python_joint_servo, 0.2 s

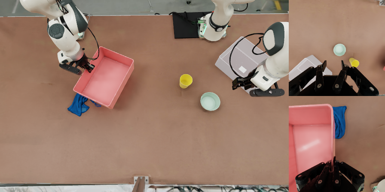R joints 32 -10 -2 -158 6 152 49, 348 -312 129, 4 7 -100, -41 -91 -8, 5. L joints -3 -2 1 -121 -6 117 0, 530 494 287, -2 -10 -100, 0 -100 10, 59. Camera 834 43 1081, -32 -2 -95, 0 100 -2
right.servo_j([0.553, -0.170, -0.035, -2.750, 0.109, 2.653, 0.849])
right.gripper.move(0.005)
left.servo_j([-0.057, -0.034, 0.020, -2.105, -0.100, 2.043, 0.007])
left.gripper.move(0.059)

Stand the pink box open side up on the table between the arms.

right.servo_j([0.612, -0.135, 0.008, -2.674, 0.127, 2.600, 0.805])
right.gripper.move(0.000)
left.servo_j([-0.048, 0.013, 0.029, -2.182, -0.165, 2.177, 0.068])
left.gripper.move(0.053)
